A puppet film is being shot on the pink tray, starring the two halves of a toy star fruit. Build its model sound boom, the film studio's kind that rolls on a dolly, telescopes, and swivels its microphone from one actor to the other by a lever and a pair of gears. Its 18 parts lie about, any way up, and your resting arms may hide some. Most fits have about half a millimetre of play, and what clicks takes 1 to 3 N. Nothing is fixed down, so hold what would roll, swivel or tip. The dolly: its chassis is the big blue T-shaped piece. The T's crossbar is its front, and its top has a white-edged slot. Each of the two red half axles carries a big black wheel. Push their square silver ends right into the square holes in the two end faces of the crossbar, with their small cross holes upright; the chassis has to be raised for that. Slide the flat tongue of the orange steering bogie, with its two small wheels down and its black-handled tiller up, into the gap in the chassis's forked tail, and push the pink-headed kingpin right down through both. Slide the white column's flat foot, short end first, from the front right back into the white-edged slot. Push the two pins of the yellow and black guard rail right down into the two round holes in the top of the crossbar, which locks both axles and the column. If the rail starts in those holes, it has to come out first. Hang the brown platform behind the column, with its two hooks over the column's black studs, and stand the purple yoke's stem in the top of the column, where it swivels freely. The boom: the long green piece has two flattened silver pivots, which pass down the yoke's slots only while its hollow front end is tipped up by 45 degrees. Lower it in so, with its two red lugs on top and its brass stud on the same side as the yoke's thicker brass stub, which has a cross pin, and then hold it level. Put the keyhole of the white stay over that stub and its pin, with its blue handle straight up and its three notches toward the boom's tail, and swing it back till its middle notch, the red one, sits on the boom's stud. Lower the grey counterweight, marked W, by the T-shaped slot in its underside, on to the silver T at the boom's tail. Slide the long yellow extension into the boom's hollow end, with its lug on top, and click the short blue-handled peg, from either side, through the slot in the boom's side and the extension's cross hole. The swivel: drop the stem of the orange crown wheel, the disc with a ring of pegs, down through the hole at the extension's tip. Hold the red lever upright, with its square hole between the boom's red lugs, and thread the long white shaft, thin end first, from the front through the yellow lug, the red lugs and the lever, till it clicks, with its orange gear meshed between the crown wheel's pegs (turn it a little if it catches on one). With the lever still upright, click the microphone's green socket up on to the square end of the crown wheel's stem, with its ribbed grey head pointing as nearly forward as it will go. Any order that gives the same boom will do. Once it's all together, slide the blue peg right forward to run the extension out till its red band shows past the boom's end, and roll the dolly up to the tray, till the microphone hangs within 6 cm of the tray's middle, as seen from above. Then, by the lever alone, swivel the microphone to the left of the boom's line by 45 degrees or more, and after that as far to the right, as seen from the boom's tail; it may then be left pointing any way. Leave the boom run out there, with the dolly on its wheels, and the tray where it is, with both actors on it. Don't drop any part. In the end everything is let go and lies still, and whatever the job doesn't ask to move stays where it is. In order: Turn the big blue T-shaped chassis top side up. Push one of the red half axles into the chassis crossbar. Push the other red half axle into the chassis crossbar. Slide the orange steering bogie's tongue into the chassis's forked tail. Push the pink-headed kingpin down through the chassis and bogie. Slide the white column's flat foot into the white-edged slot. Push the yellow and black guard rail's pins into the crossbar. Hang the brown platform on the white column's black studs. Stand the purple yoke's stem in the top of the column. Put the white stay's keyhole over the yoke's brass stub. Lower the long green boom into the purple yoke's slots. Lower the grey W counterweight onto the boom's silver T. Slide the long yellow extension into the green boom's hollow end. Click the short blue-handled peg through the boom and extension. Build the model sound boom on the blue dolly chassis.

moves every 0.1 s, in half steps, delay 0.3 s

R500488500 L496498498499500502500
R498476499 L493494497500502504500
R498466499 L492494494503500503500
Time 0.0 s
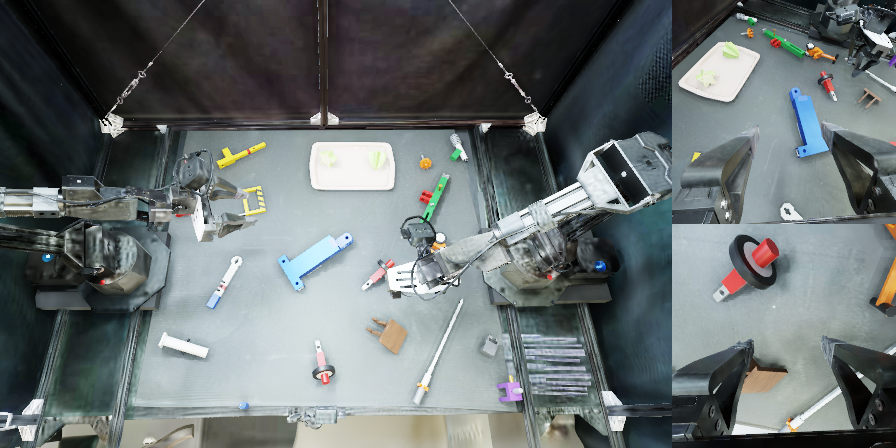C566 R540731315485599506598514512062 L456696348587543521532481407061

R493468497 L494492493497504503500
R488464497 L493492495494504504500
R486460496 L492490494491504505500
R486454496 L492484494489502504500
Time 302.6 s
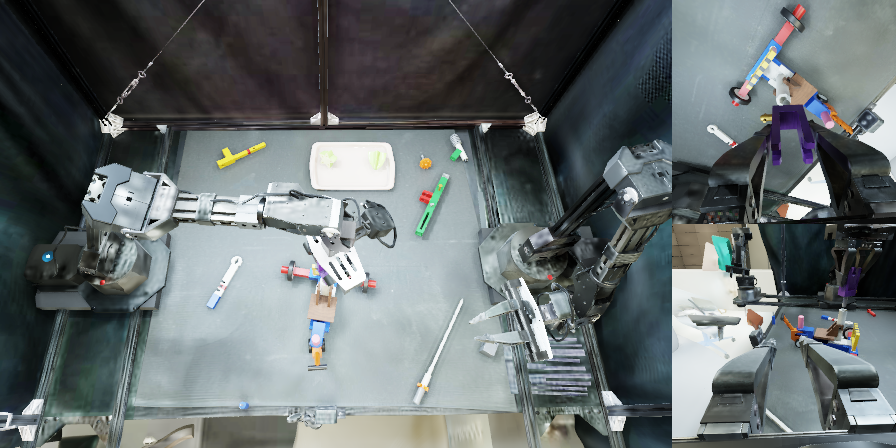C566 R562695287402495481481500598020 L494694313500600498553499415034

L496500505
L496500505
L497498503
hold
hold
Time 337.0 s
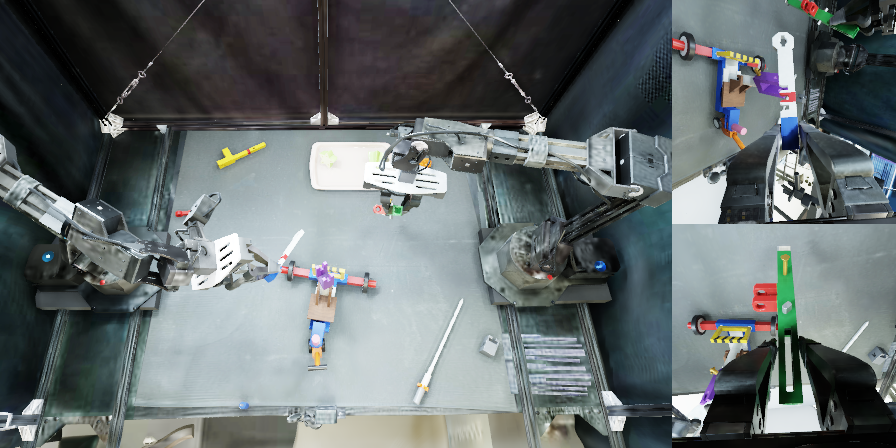C566 R528692346494599491599505487018 L473675308574564521563423512017

R467470495472478529490 L511492500
R467470496471480531490 L511492500
R466470494471480531490 L510492498
R468474493473480532490 L510492498
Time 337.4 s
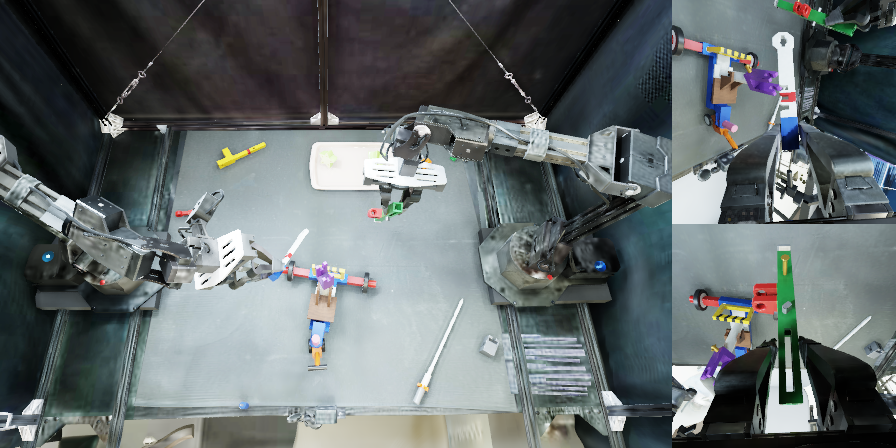C566 R527690344488597478599512498018 L475673307575563520562423514017

R466474492478484530490 L509494499
R466474492484486528490 L504496500
R467474490487488525490
R472480494490492518490
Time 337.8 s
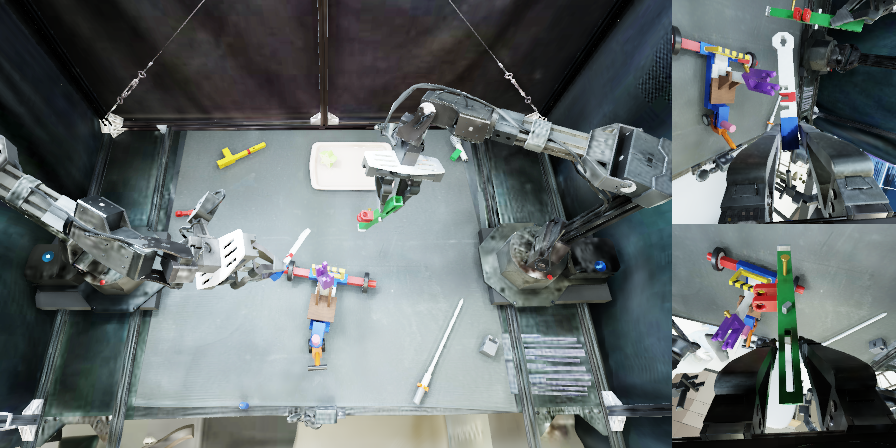C566 R523685343476589461595529509018 L476673307575563520561422514017

R469478495495494515490
R466472494497492516490
R462468492498492519490
R460466491498490521490
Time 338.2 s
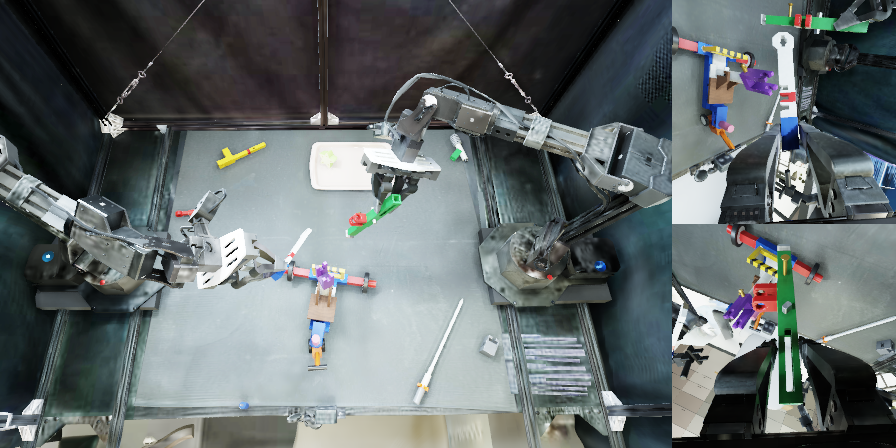C566 R521682341471583453591540513018 L476672307575563520561422514017

R462466488498490521490
R465470489499492517490
R465472489499492517490
R462472486499490517490
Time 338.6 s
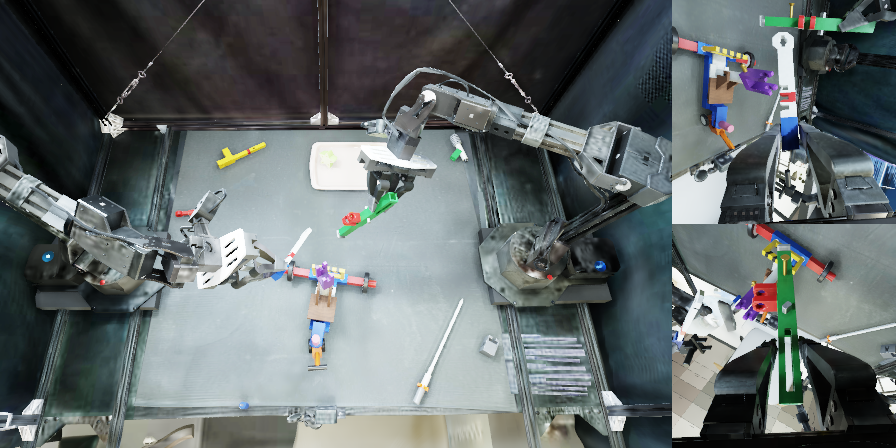C566 R518679339467580450586547518018 L476672307575563520561422513017

R459470484498490519490
R458468482498488519490
R460468481498488521490
R467472486497492516490
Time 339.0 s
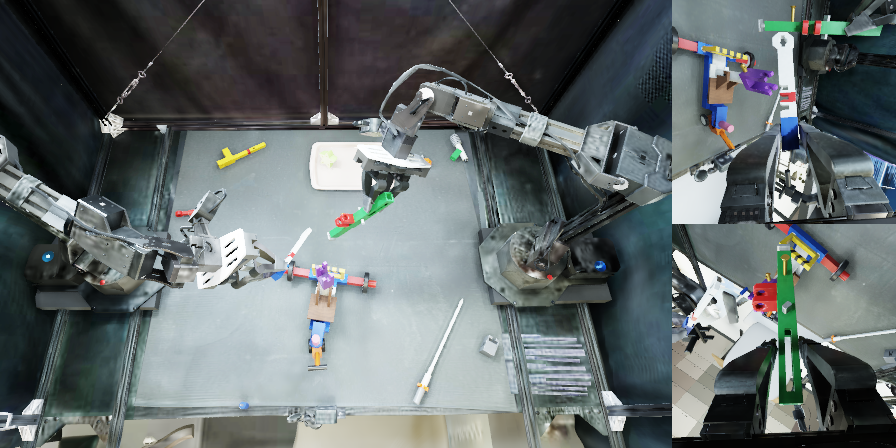C566 R515675337464577448582553522018 L476672307575563520561422513017

R466474483495492515490
R462476482497490516490
R460478476497486516490
R460478472495486515490
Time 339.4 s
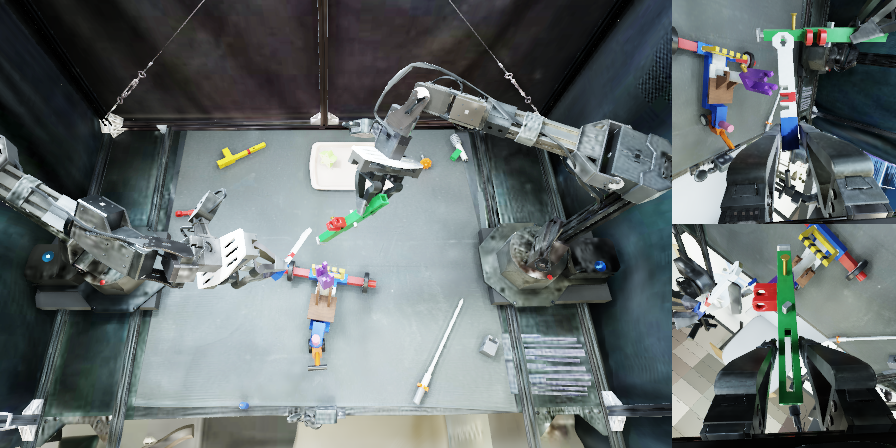C566 R511672334462574444577559526018 L476672307575563520561422513017

R466480479496490514490
R468488478494490513490
R470494474494488513490
R468498469493488510490
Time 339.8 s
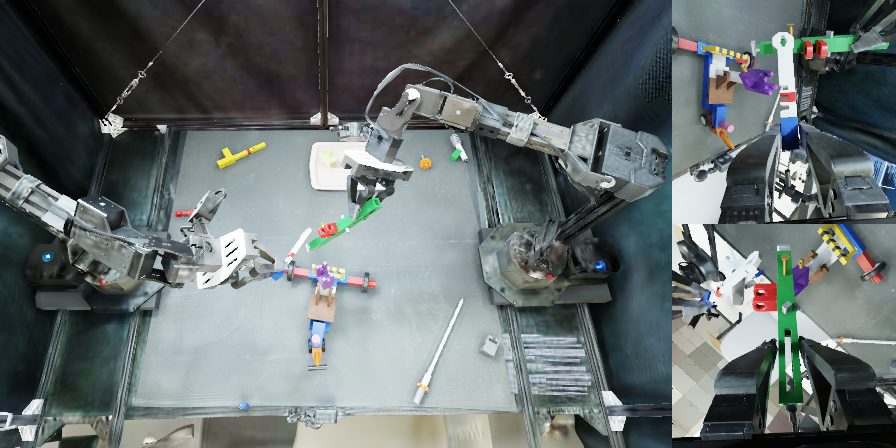C566 R508671331463572441572563531018 L476672307575563520561422513017

R468496469493488510490
R469500471492488509490
R472504473492490508490
R474506476492492508490
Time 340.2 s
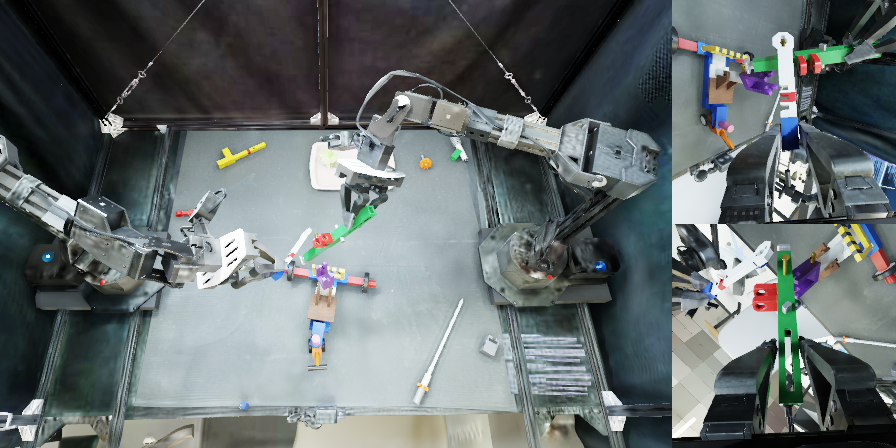C566 R505672326465568436567566534018 L476672307575563520561422513017

R475504476492492508490
R477504477492492508490
R478504480493494506490
R480502481493494506490
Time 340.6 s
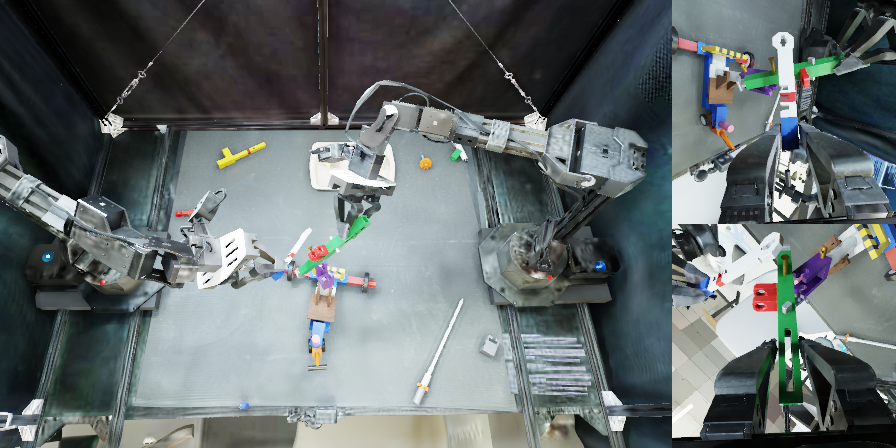C566 R503674322469566431564568536018 L476672307575563520561422513017

R481502483493496506490
R483500484493496506490
R483500484493496506490
R483500488496498505490
